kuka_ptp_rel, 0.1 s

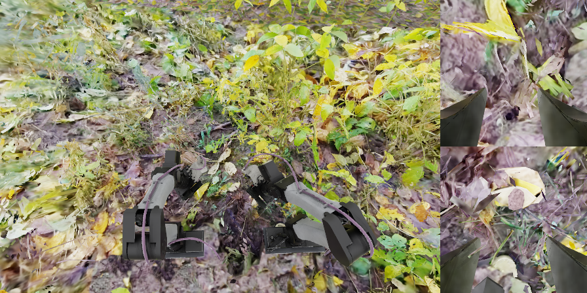R joints 27 64 23 -25 -7 -17, 172 -131 376, 31 29 -91, 71 -71 2, 69. L joints -3 70 34 -39 21 51, 203 185 404, 23 -38 -90, -84 -55 2, 53. Camera -177 37 1361, 53 0 -85, -4 -100 -3

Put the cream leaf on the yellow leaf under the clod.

R: PTP_REL {A1 -0.20, A2 0.03, A3 0.01, A4 -0.10, A5 -0.14, A6 -0.01}
R: GRIP(70.2)
L: GRIP(53.5)
